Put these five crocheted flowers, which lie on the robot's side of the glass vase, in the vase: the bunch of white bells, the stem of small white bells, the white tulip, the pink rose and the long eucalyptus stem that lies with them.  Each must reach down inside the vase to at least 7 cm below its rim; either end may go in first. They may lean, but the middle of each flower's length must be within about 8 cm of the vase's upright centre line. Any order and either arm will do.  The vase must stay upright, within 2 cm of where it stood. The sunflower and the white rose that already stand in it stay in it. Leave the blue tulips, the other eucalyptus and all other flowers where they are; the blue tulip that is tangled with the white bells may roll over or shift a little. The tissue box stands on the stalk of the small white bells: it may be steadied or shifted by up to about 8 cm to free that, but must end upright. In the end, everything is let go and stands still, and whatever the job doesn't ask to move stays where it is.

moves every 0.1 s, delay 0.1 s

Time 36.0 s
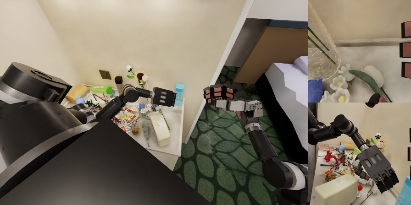C549 R565601342441446560502573568083e600642211 L516681402514593466438481424067e416648339 E539549

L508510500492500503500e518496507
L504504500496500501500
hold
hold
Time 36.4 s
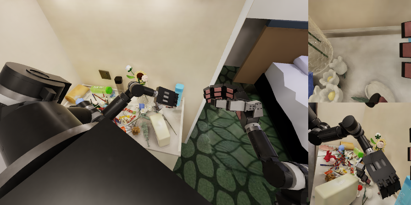C549 R565601342441446560502573568083e600642211 L518683402512591460439475425067e422646342 E539549

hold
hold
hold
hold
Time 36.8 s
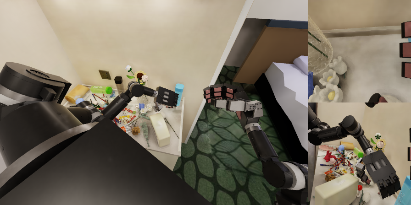C549 R565601342441446560502573568083e600642211 L518683402512591460439475425067e422646342 E539549

L498495496501501500500
L496490492
L493481485503502499509
L490473480505504498509
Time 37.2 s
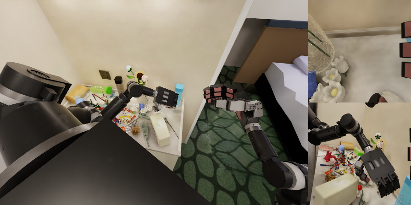C549 R565601342441446560502573568083e600642211 L516678398512592462437477426073e419647340 E539549

L486472471506503496500
L484470463507502494500
L484480457507500490507
L485487452508497487507
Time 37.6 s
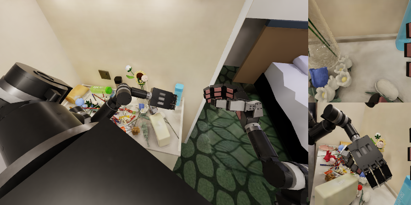C549 R565601342441446560502573568083e600642211 L511666383521594472433493426080e407650326 E539549

L484496445508494485509
L485502444508492483508
L486505447506492485510
L488506455504494488507
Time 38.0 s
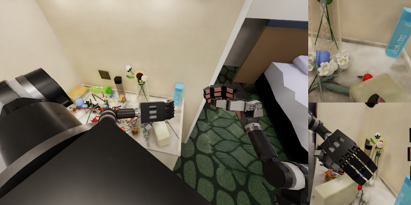C549 R565601343441446560502573568083e600642211 L505663362546588489444519420095e388650296 E539549

L492505469503497491500e467484473
L495505479501498495500e478489490
L498502490
L500501497
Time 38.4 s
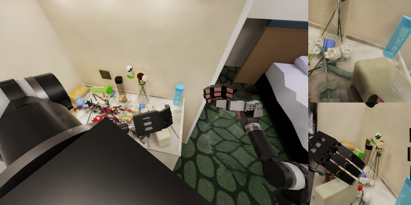C549 R565601342441446560502573568083e600642211 L503664352555583494449527418096e378645284 E539549

L500500500
hold
L499504499
L498507499
L497514498
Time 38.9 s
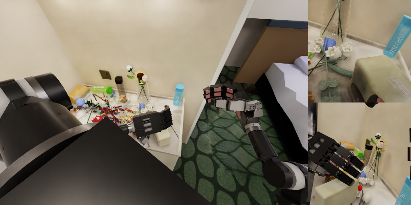C549 R565601342441446560502573568083e600642211 L503666352555583494449527418096e376645285 E539549

L496519498
L496522499
L497523499500501501500
L499521499500501501496
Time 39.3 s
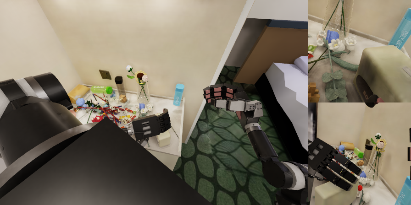C549 R565601342441446560502573568083e600642211 L501675351554584493449527418096e372644289 E539549

L500518500
L502512500500500500493
L503508501500501500492
L504504501500501500484
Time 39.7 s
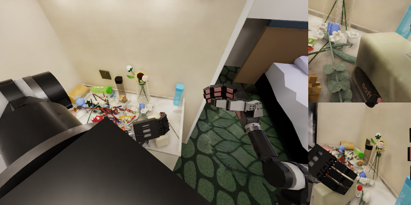C549 R565601342441446560502573568083e600642211 L502681351554584493448527419084e371644293 E539549

L504501501500500500482
L503500500
L503500500
L501498500
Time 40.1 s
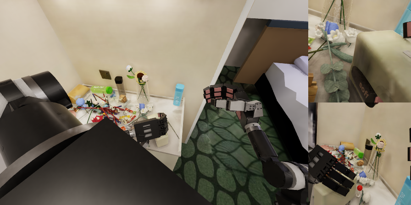C549 R565601342441446560502573568083e600642211 L503680352554584493448527419067e372645294 E539549

hold
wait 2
L500498500
L500496500
L502494497500503500500
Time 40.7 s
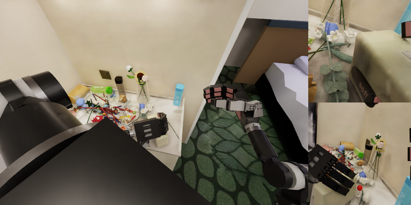C549 R565601342441446560502573568083e600642211 L503679352554584493448527419067e371645296 E539549

L504493494500507500500
L508495489500513500500
L511497485501518500500
L511498485502520500500
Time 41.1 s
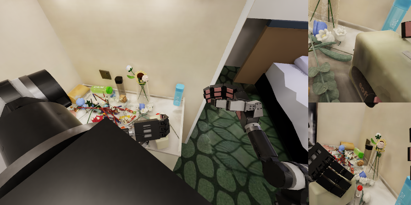C549 R565601342441446560502573568083e600642211 L506677346552583482434526430067e369641314 E539549

L511500485501522500500
L510502488501518500500
L508504493502513500500
L505505495501508500500
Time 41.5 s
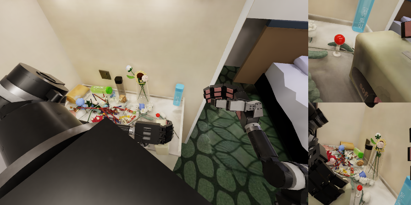C549 R565601342441446560502573568083e600642211 L510679339546583469418526450067e369634343 E539549

L503506500501504500500
L501505500
L500504501
L500503500
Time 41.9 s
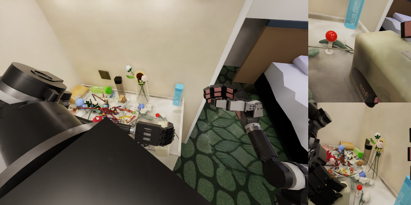C549 R565601342441446560502573568083e600642211 L511680340545583468416527453067e371633348 E539549

hold
hold
hold
hold
L498501500500500500506
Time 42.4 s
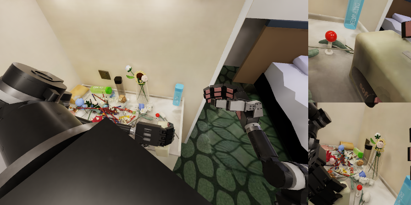C549 R565601342441446560502573568083e600642211 L511680340545583468416527453067e371633347 E539549

L498501500500500500506
L497500501500500501513
L495500501500500501512
L495494501500500500514
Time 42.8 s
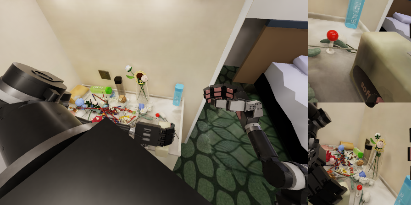C549 R565601342441446560502573568083e600642211 L510680340544584468416527453084e369633347 E539549

L496489501500500500511e492499493
L498481501e492499492
L498476501
L499480500
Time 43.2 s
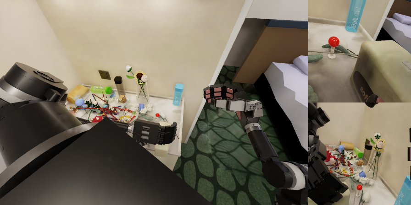C549 R565601342441446560502573568083e600642211 L508673340544584468416526453094e367632345 E539549

L500486500
L500494500
hold
hold
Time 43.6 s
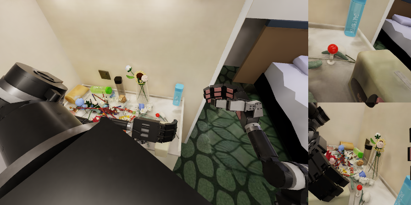C549 R565601342441446560502573568083e600642211 L508669340545584468416527453094e366631345 E539549

hold
L500499502497499500500
L501498503494497501500
L502496506489495502500
L502494507485494502500
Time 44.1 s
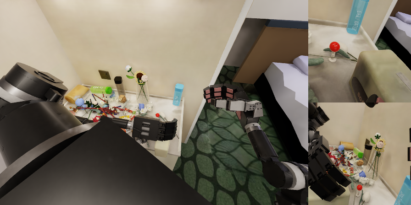C549 R565601342441446560502573568083e600642211 L509669341545581461418520447094e367632344 E539549

L503492509481492503500
L503491511478490504500
L503490512478490504500
L504490511477490504500
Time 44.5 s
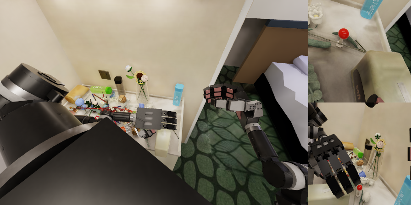C549 R565601342441446560502573568083e600642211 L510666346547568443426495433094e369636339 E539549

L504490512478490503500
L504490512478491503500
L503492512478491504500
L503492513478490504500
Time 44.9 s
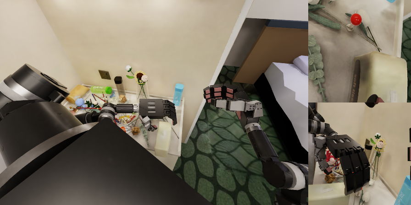C549 R565601342441446560502573568083e600642211 L511662351553547429437466430094e375641335 E539549

L502495512478490504500
L502497513478490504500
L500501514478490505500
L499503514477490505500
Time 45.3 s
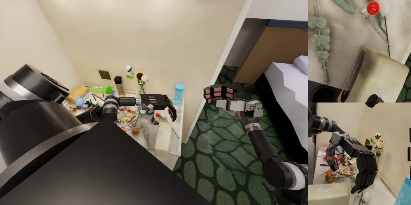C549 R565601342441446560502573568083e600642211 L511661356562525425452437439094e383645333 E539549

L499504514478490505500
L499504514479490505500
L499503512481491504500
L499503511484493504500
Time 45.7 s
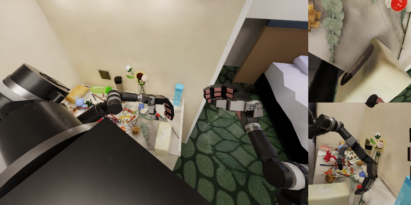C549 R565601342441446560502573568083e600642211 L510663361572505430465417457094e389646334 E539549

L500503508489495503500
L500501505493497502500
L500500502497499501500
hold
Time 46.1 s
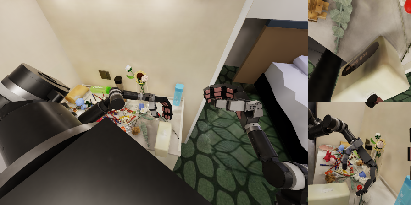C549 R565601342441446560502573568083e600642211 L510664363575500434470411466094e392646336 E539549

hold
hold
L502502501
L504505502
L507509503499499500500
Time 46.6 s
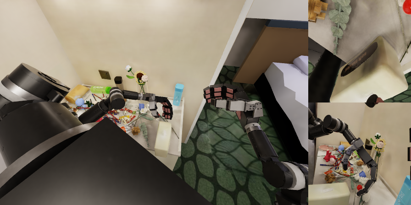C549 R565601342441446560502573568083e600642211 L511665364575500434470411466094e393647336 E539549

L509511504
L506513502
L503513501
L500511501
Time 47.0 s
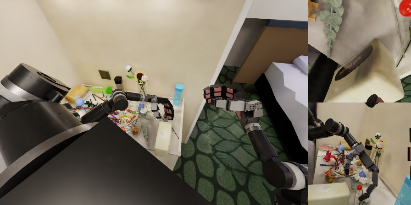C549 R565601342441446560502573568083e600642211 L514670365576499434470411466094e395647335 E539549

L499508501
L498504505
L496502508
L495501510
